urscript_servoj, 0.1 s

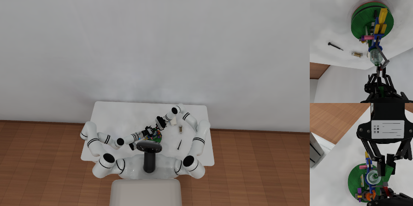R joints 64 85 -130 -65 99 72 -83, 358 -50 189, -8 41 -91, 83 54 17, 11. L joints -52 -74 173 123 -150 40 263, 318 -25 249, 50 -72 -49, 84 54 6, 9. Camera -149 -22 1473, 50 0 -86, 1 -100 1
servoj([1.1247, 1.4854, -2.2761, -1.1364, 1.7213, 1.2520, -1.4418]) # right
rq_move(210) # right
servoj([-0.9092, -1.2876, 3.0256, 2.1545, -2.6200, 0.7042, 4.5949]) # left
rq_move(219) # left

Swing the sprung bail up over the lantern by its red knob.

servoj([1.1061, 1.4666, -2.2762, -1.1760, 1.7193, 1.2477, -1.4258]) # right
rq_move(219) # right
rq_move(255) # left
